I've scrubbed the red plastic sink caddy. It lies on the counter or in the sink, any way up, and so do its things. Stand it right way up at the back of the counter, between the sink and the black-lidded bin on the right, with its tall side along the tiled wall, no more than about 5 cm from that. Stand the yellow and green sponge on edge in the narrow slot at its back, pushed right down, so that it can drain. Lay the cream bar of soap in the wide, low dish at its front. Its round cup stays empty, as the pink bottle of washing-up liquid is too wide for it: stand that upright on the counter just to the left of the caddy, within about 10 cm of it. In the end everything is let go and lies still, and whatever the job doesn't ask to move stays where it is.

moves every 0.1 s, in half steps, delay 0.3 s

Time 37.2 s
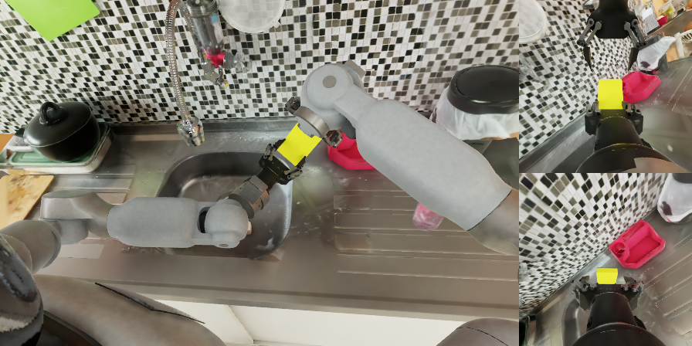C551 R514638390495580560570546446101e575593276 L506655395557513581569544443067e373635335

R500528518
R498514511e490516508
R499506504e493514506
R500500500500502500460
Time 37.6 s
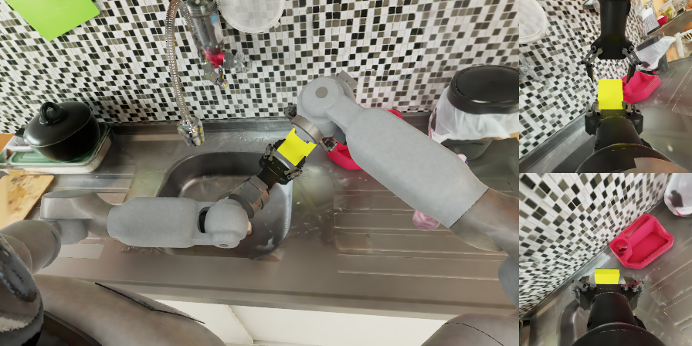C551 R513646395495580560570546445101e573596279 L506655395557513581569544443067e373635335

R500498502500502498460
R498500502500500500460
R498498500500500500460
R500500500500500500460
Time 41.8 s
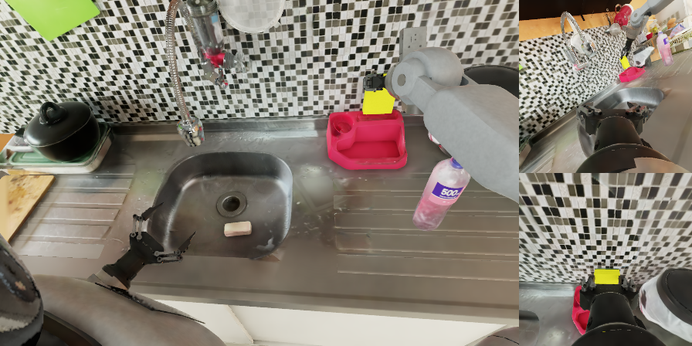C551 R562629417506561579600500492067e580579270 L435653345557512581570545444102e322591311

hold
hold
hold
R500506498500502500490
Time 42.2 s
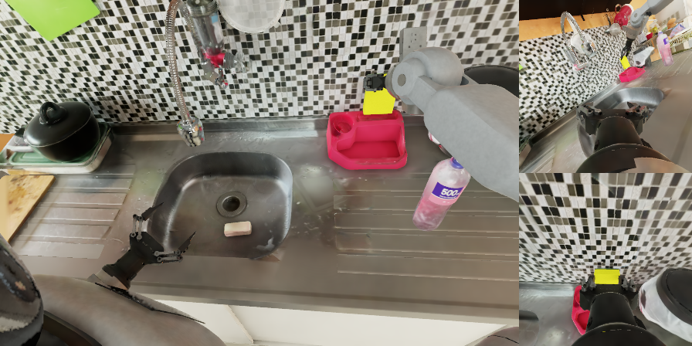C551 R562629417506561579600500492067e580579270 L435653345557512581570545444102e322591311

R500514498500506502490
R497520497
R495522497e498486502
R498530498e498486502
R500540500
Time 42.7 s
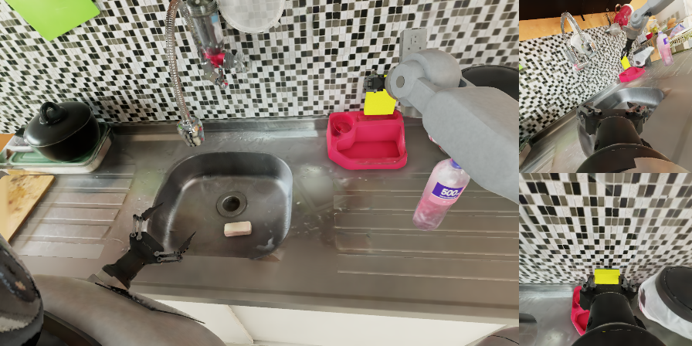C551 R563630417508561579599501489067e580579270 L435653345557512581570545444102e322591311

R498556498
R500564498
R500564498
R500558498
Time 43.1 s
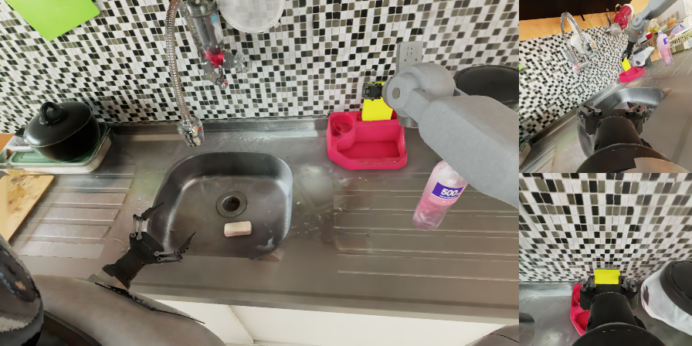C551 R563636417508561579599501489067e580579270 L435653345557512581570545444102e322591311

R500548498
R500540498
R500522500
R498510500
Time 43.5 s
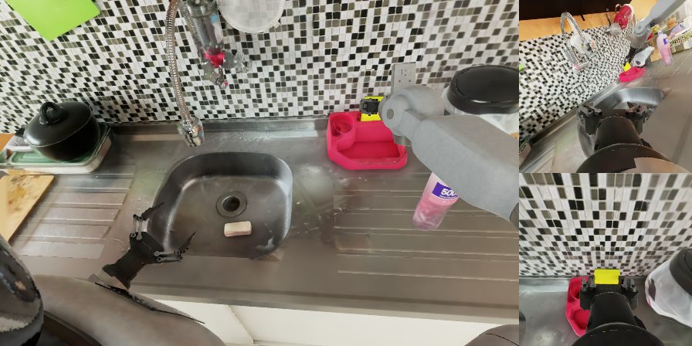C551 R563647417508561579599501489067e579583271 L435653345557512581570545444102e322591311

R500504500500500500536
R500502500500500500536
R500502498500500500532
R500502498500500500514
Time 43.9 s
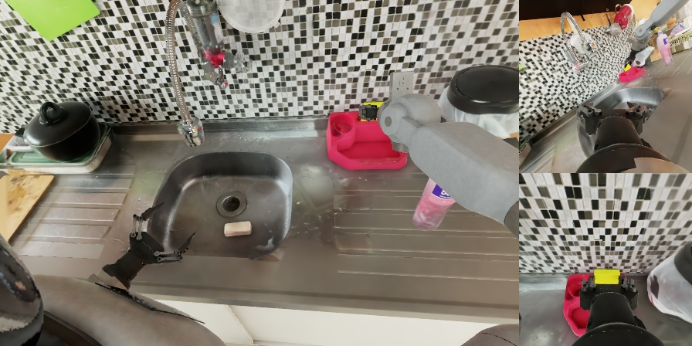C551 R563651417508561579599501489068e579585272 L435653345557512581570545444102e322591311

hold
hold
hold
hold
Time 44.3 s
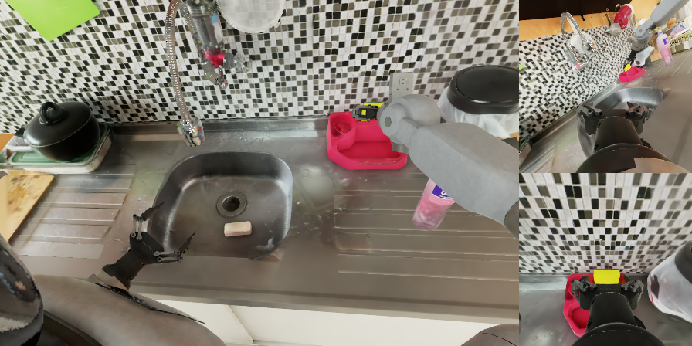C551 R563651417508561579599501489101e579585271 L435653345557512581570545444102e322591311

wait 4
R498484480
R495468460
R487456431504502499500
R478454409508504498500
R461476388512506497500
R453492379515510495500
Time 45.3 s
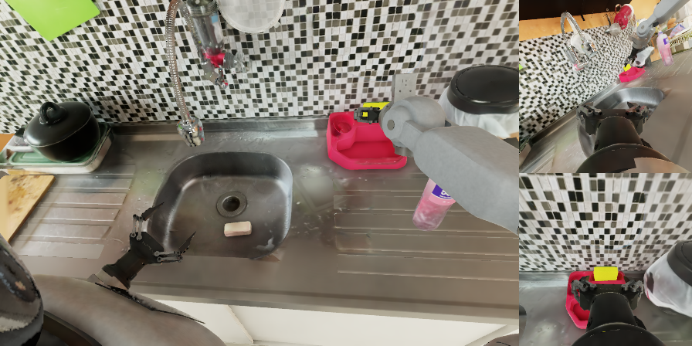C551 R563648411509561579599500488101e581584266 L435653345557512581570545444102e322591311

R443510371515512495494e515546413
R444518369514514497494e509554420
R453516369514516499494
R459512370516518497500
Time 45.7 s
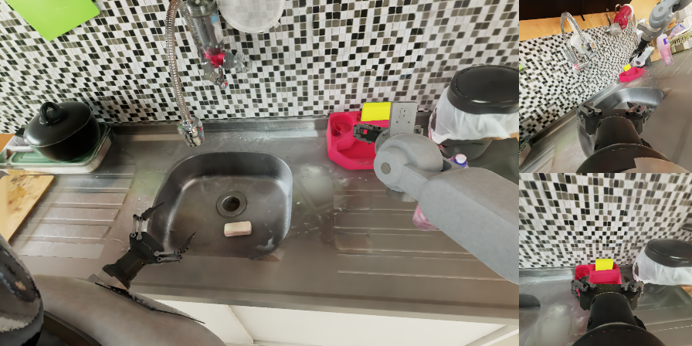C551 R559642389519551584598498479101e587585249 L435653345557512581570545444102e322591311

R473516367514518499500
R482522365512518499500e495536429
R521516372512524497500e494532426
R540516383512528499500
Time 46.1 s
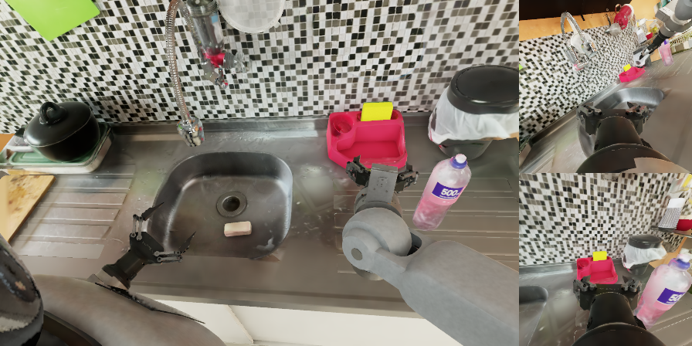C551 R553643363533539586594498465096e588593234 L435653345557512581570545444102e322591311

R569508421515526495500
R576512453513522493500
R579508478510522492500
R567506495508518492500e494526493
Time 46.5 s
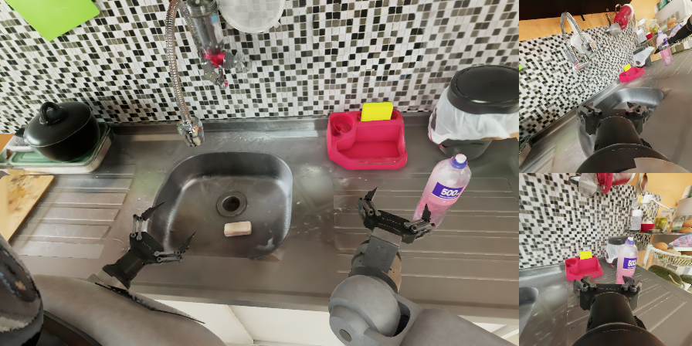C551 R559644340549528583586500449096e587597222 L435653345557512581570545444102e322591311

R535504502505508495500e495524495
R513506501
hold
hold
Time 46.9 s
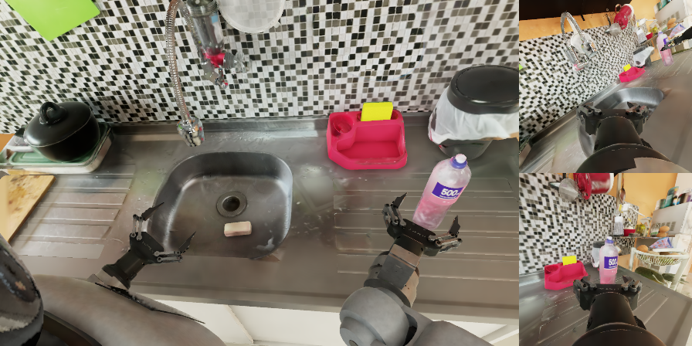C551 R572645335561519577579501438096e586599218 L435653345557512581570545444102e322591311

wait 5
R509504514502504498500
R521508528503506497500
R526508535
R530506532
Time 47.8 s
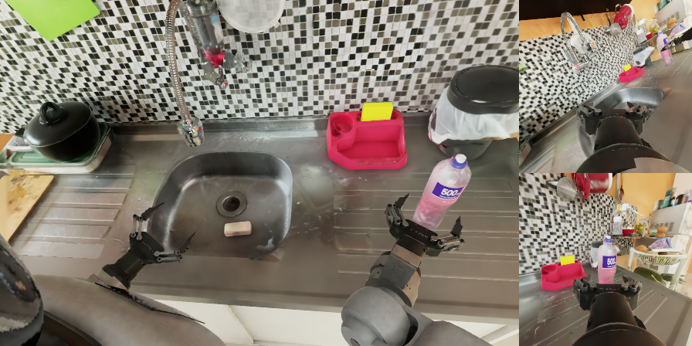C551 R573645336562518577578500437096e586600218 L435653345557512581570545444102e322591311

R526502525e496514499
R520502518e495514495
R510504506
R502502502
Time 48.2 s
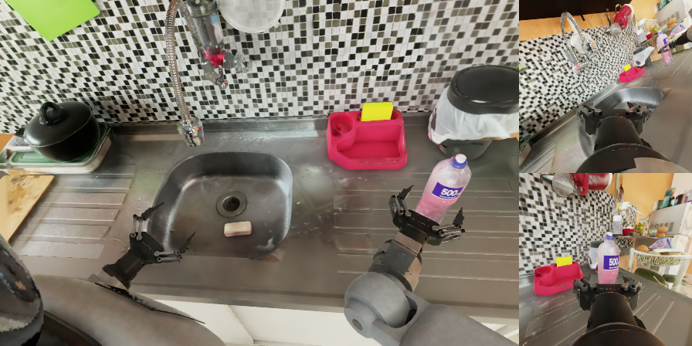C551 R577647342563516576577500436096e586603222 L435653345557512581570545444102e322591311

R500502500500500500460
R500502500500500500460
R500502500500500500460
R500500500500500500460
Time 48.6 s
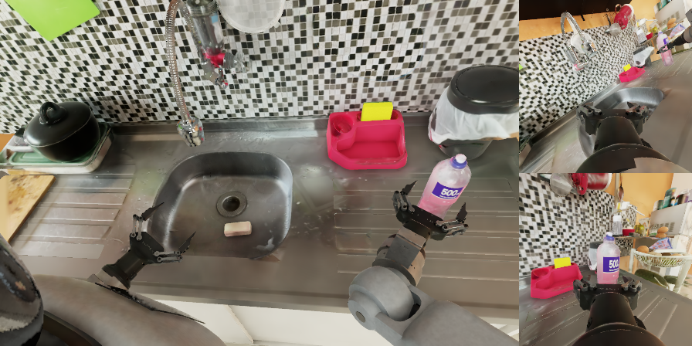C551 R579647344563516576577501436091e585604222 L435653345557512581570545444102e322591311

R500500498500500500460
R500500498500500500460
R500502500500500500460
R502492500
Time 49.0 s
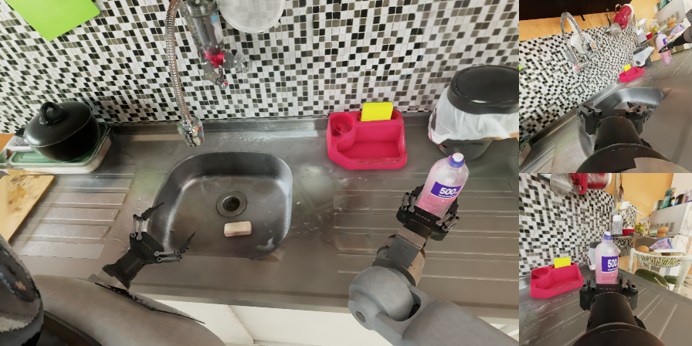C551 R579647344563516576577500436059e585604222 L435653345557512581570545444102e322591311

R502484498
R497474503
R492464510
R493474508
R497486505e498504492
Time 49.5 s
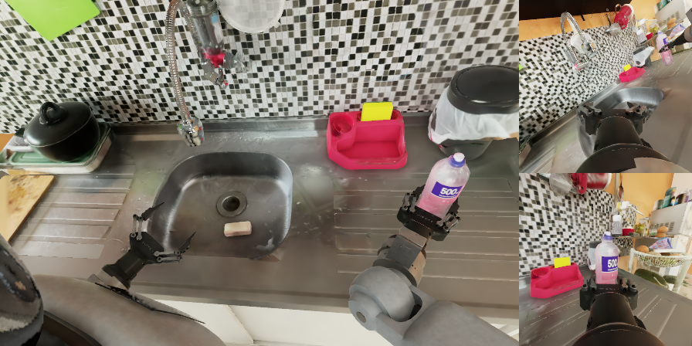C551 R579646344563517576577500436059e585604221 L435653345557512581570545444102e322591311

R500494500e498504490
R498496500
R498496502
R500494502
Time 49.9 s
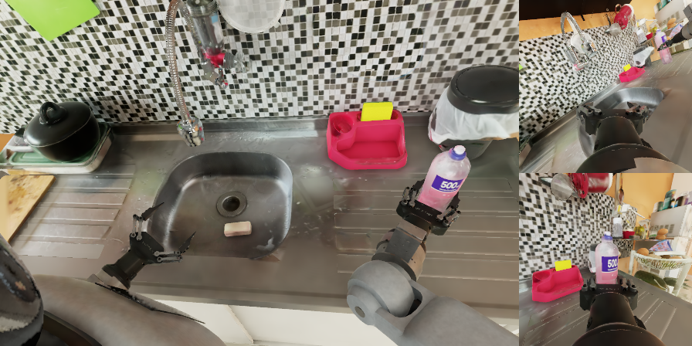C551 R578643345564517575576500436059e585604221 L435653345557512581570545444102e322591311

R500496500
hold
hold
hold
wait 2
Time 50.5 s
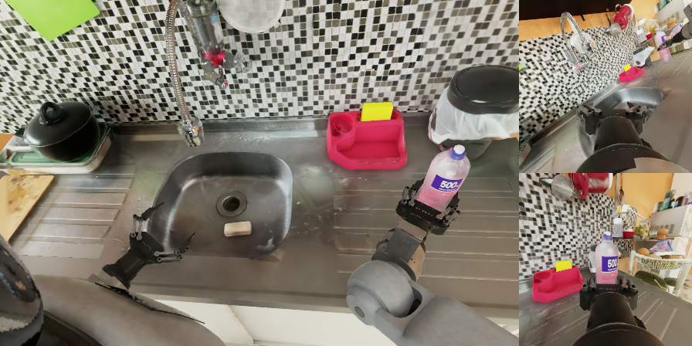C551 R578642345563516576577501436059e585604221 L435653345557512581570545444102e322591311

R477494524500494500490
R455488545500490502490
R429482569503488503490
R419480579503486503490
R410480585501484506490e476562569
R410480585501486504490e468568569
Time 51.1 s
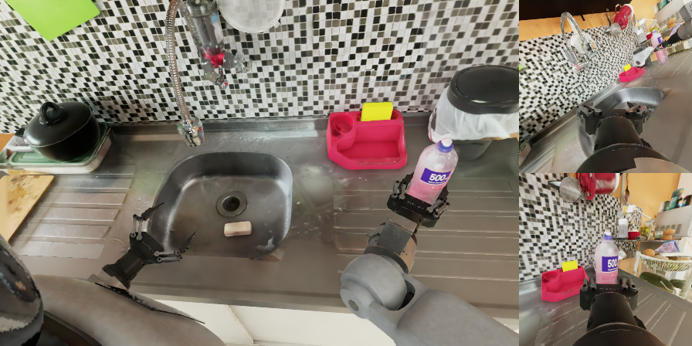C551 R572641350560517579580501439059e585607226 L435653345557512581570545444102e322591311

R408486584501488506490
R408486584501486504490
R410482583501486504490e454552578
R408482584501488504490e443558576
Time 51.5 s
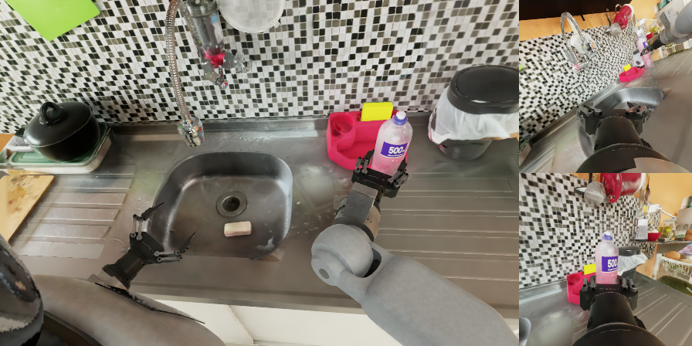C551 R554637367550517585586503448059e580617240 L435653345557512581570545444102e322591311

R408490584501490504490
R408492586498490502490
R416500592498490500490
R419508598498490498490e424536574
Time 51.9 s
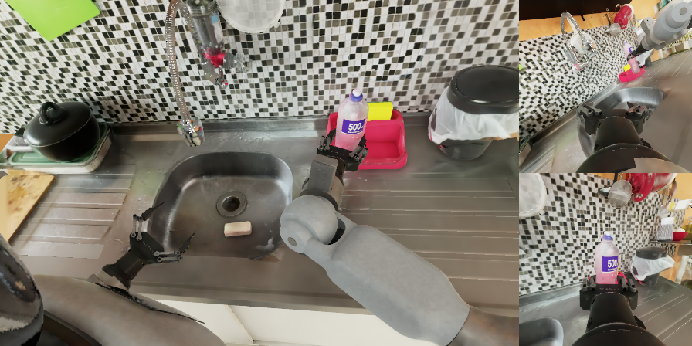C551 R535634384542518589590505457059e571627256 L435653345557512581570545444102e322591311

R443528593497494495490e428538555
R461544584497496497490
R485556554
R496558530
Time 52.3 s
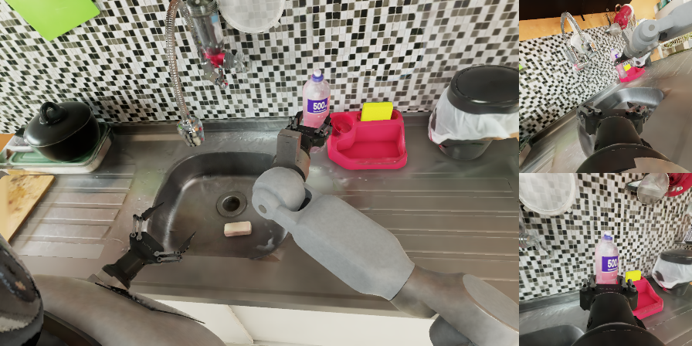C551 R518633402535518592593504464059e559632272 L435653345557512581570545444102e322591311

R498552511
R498542502
R496520501
R496508501
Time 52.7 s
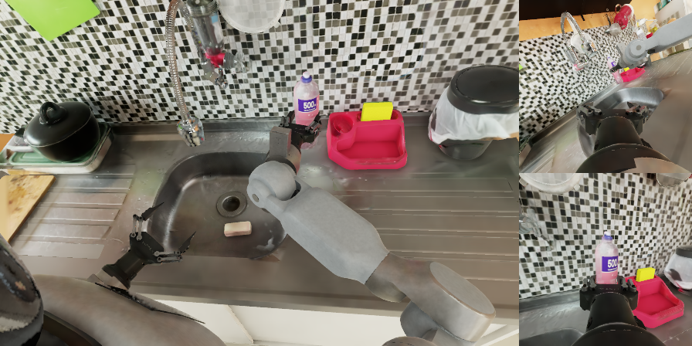C551 R515643412534519592594502465059e552635277 L435653345557512581570545444102e322591311

R496502501
R496502499
R496502499
hold
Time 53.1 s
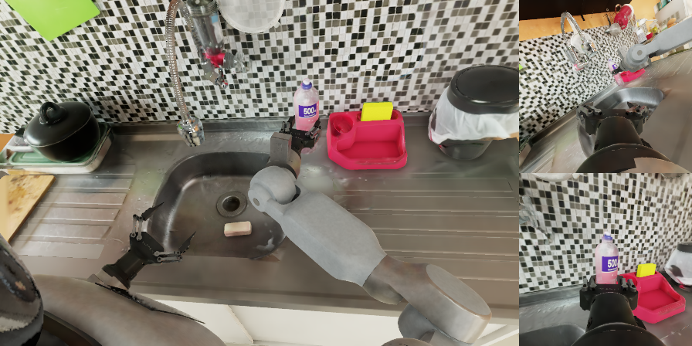C551 R515646412534519592593502465059e551636277 L435653345557512581570545444102e322591311

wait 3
R500504500
R500506500
R500504500500500500537
R500502500500500500537
R500502500498500500533
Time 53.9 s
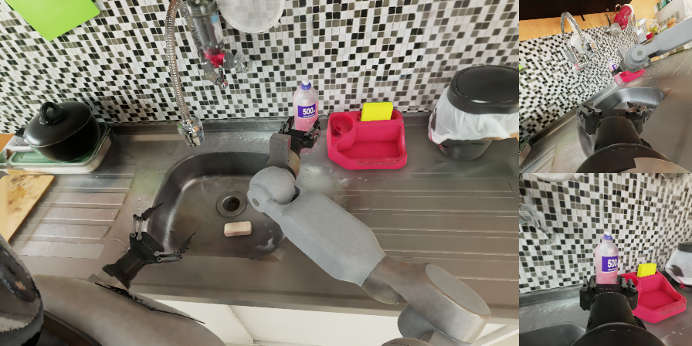C551 R515647412534519592594502465059e551636277 L435653345557512581570545444102e322591311

R500502500498500500515
hold
hold
hold
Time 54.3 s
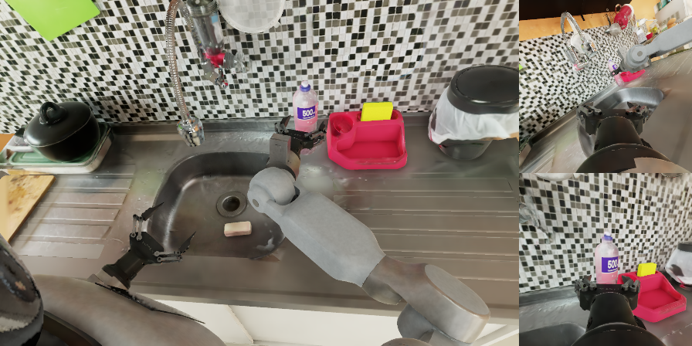C551 R515647412534519592594502465092e551636277 L435653345557512581570545444102e322591311

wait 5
R493492477
R484484454
R464484428500492498496
R452488412497486495500
R440514421489468488488e539508434
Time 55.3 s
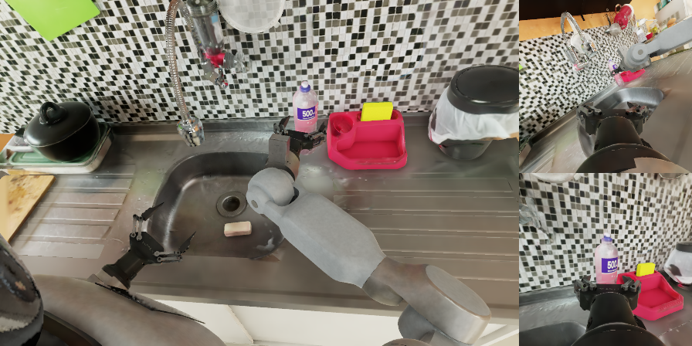C551 R514646409535519592593502464094e552636276 L435653345557512581570545444102e322591311

R433534439484454485489e550494431
R448550452482452484485
R451548464484452483490
R454550469484452481487
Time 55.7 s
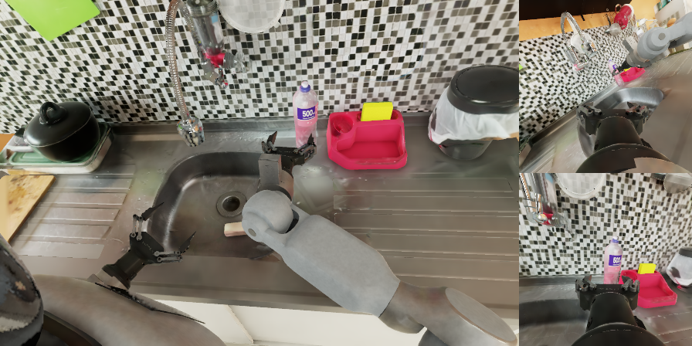C551 R503646395520523595598495480087e558636267 L435653345557512581570545444102e322591311

R457552471482452482491
R461550470482452482487
R463550471482452482491e531452499
R467552470481454480494e523452511
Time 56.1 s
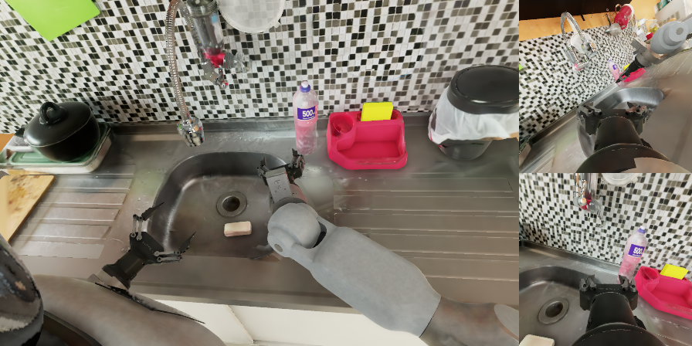C551 R491656388489534593597483518071e569628260 L435653345557512581570545444102e322591311

R469552470480456482500
R469550470480454482500
R473550469479454480500
R470546468479454480500
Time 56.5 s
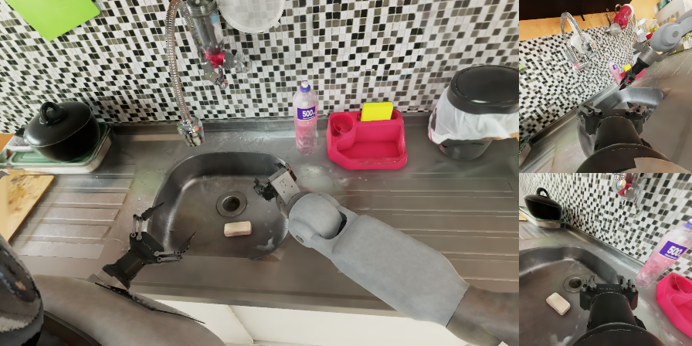C551 R481666381462549578582477553061e574618261 L435653345557512581570545444102e322591311

R470544466479454480500
R472544465479454480500
R471544463479456480500
R473540463479456480500
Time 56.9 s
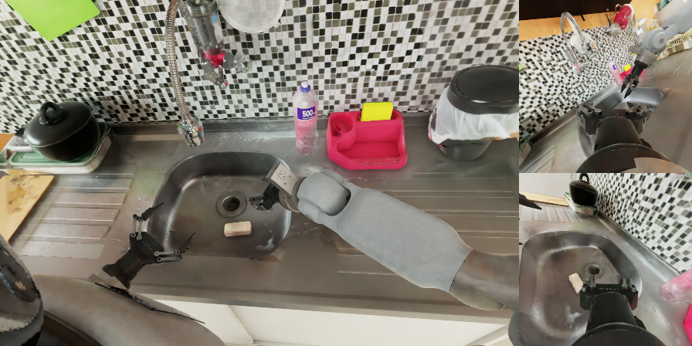C551 R473675373446565553555479581061e574608270 L435653345557512581570545444102e322591311

R473538461479456480500
R479532468482460482500
R481530471484464483500
R489524478486474485500
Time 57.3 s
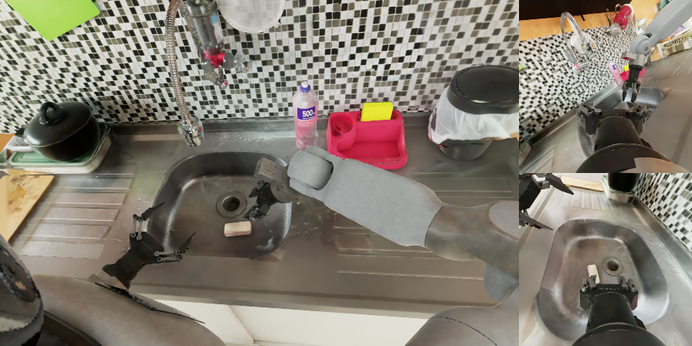C551 R465683364443579522522489597061e568599284 L435653345557512581570545444102e322591311

R492520481489480488500
R498512490494488493500
R504508499
R506504501
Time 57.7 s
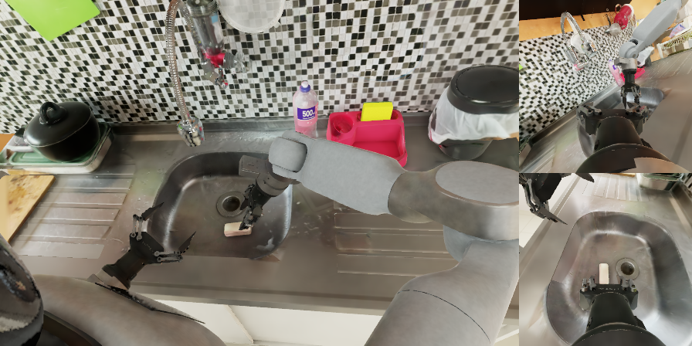C551 R461688358449586500499499600061e559594296 L435653345557512581570545444102e322591311

R506504499
R504504499
R504504499
hold
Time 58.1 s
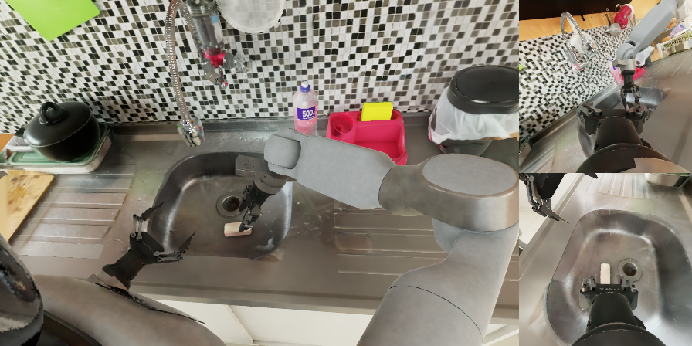C551 R460689357451587497495500600061e556593298 L435653345557512581570545444102e322591311

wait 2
R493516495
R484532493
R478540493
R476540495
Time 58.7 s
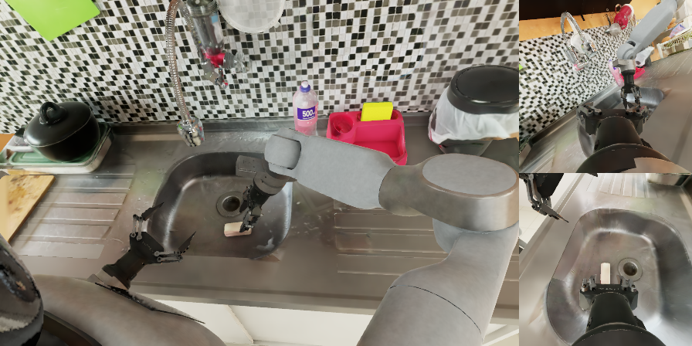C551 R461689357451587497495500600061e556593298 L435653345557512581570545444102e322591311

R484530500e490532500
R487522499e493528497
R490508502
R495500503
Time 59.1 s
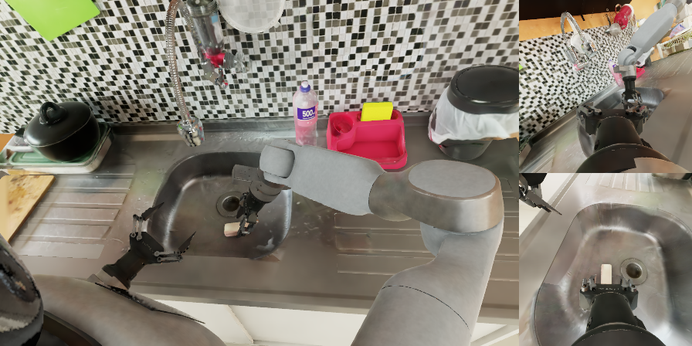C551 R457696356451587497495500600061e553597299 L435653345557512581570545444102e322591311

R498498502500502502460
R498498502500502500460
R500498502500502500460
R498498500500502500467
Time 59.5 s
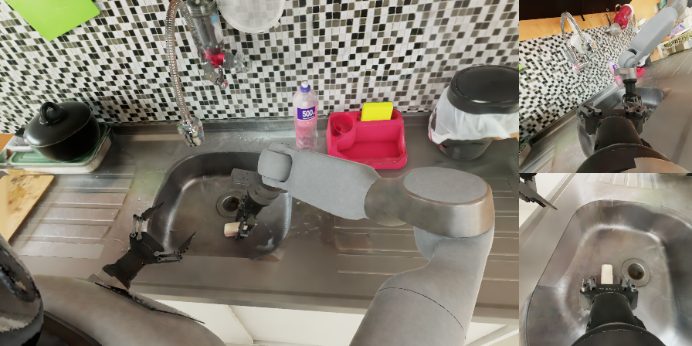C551 R456699356451587497495501600057e552600299 L435653345557512581570545444102e322591311

R498498500500500502469
R498498498500500502469
R500500500500500500469
R502480500
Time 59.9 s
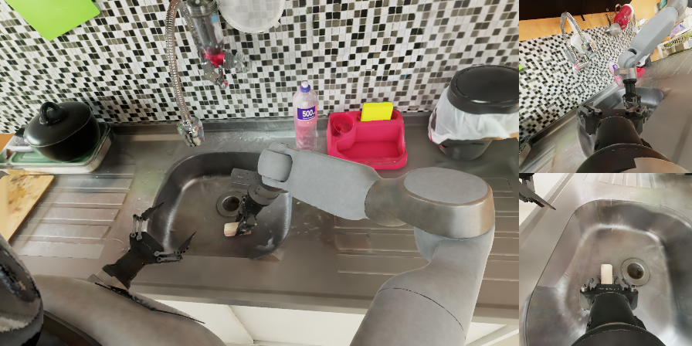C551 R456699357451587497496500600033e552600299 L435653345557512581570545444102e322591311

R502462502
R525440519500506500490
R546434533498510500490
R537458527500506500490
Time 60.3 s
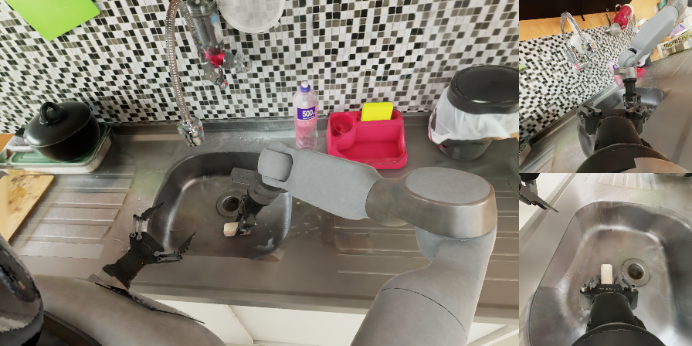C551 R456696356451587497496501600033e553599299 L435653345557512581570545444102e322591311

R515486513
hold
hold
R525482511500504500490
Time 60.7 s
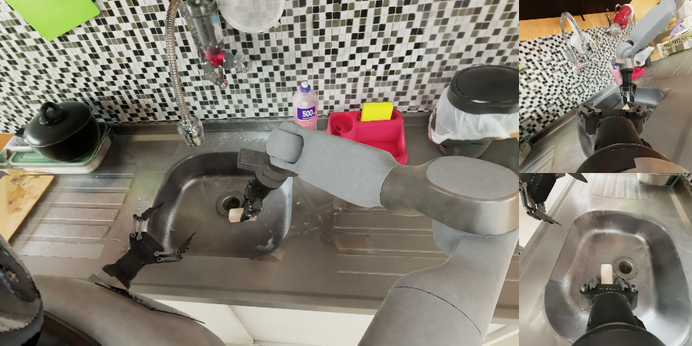C551 R462687361450587499500501600033e557594297 L435653345557512581570545444102e322591311

R548462524498508500490
R577438544498514500490
R590428556500516500490
R603426559500518500490
R609430556500518500490
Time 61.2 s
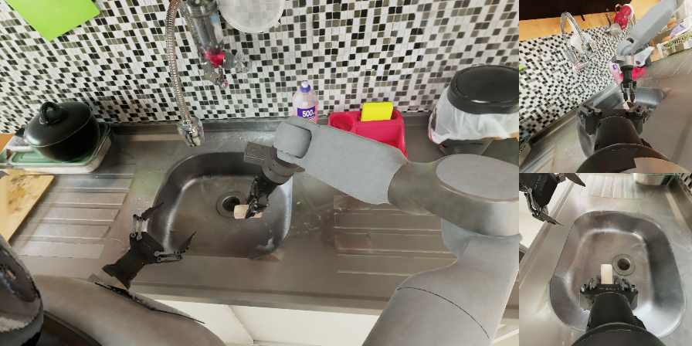C551 R468682362450587499503503600033e559591296 L435653345557512581570545444102e322591311

R615440554500520500490e528484471
R618448552502520500490e526492472
R621460549500522502490
R625466548500522500490
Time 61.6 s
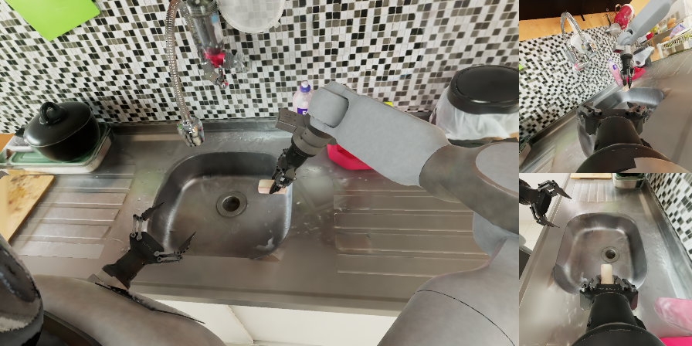C551 R488669372450587503514505599033e564584292 L435653345557512581570545444102e322591311

R629468547502524500490
R629470545502524500490
R632476542502524500490
R631478545504524499490
